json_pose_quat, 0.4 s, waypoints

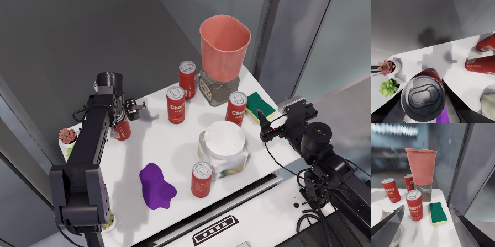R 244 -304 186, 99 -7 -14, -6 -100 6, 87. L 455 100 149, 47 -10 -87, -21 -98 0, 57. Camera -153 191 1035, 47 -25 -85, -47 -88 0
{"right": {"position": [0.244, -0.304, 0.186], "rotation": [0.042, 0.753, -0.002, 0.656], "gripper": 0.087}, "left": {"position": [0.455, 0.100, 0.149], "rotation": [0.025, 0.962, -0.105, 0.249], "gripper": 0.057}}

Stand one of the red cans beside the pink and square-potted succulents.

{"left": {"position": [0.497, 0.158, 0.153], "rotation": [0.028, 0.957, -0.108, 0.269], "gripper": 0.016}}
